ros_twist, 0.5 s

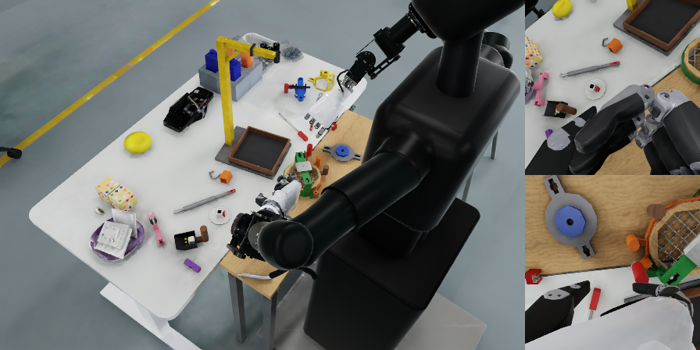R 336 -112 121, 2 0 -100, 4 100 0, 43, tips -14 113 193, -15 181 201, -26 128 150, -48 134 143, -69 139 137. L 283 233 190, 68 -10 -72, -45 -84 -31, 32, tips 57 129 192, 60 184 201, 60 135 146, 80 139 136, 101 145 128. Camera -145 775 1143, 40 -48 -78, -77 -64 0

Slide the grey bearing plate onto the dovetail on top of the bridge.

right_twist: {linear: {x: -0.026, y: -0.039, z: -0.014}, angular: {x: 0.00, y: -0.01, z: -0.08}}
right_gripper: {position: 0.059}
right_thumb: {thumb_x: 0.000, thumb_y: -0.005, thumb_z: 0.000}
right_index: {index_x: 0.001, index_y: 0.005, index_z: 0.000}
right_middle: {middle_x: 0.000, middle_y: 0.000, middle_z: 0.000}
right_ring: {ring_x: 0.000, ring_y: 0.000, ring_z: 0.000}
right_little: {little_x: 0.000, little_y: 0.000, little_z: 0.000}
left_twist: {linear: {x: 0.000, y: 0.000, z: 0.000}, angular: {x: 0.00, y: 0.00, z: 0.00}}
left_gripper: {position: 0.037}
left_thumb: {thumb_x: 0.000, thumb_y: 0.000, thumb_z: 0.000}
left_index: {index_x: 0.000, index_y: 0.000, index_z: 0.000}
left_middle: {middle_x: 0.000, middle_y: 0.000, middle_z: 0.000}
left_ring: {ring_x: 0.000, ring_y: 0.000, ring_z: 0.000}
left_little: {little_x: 0.000, little_y: 0.000, little_z: 0.000}
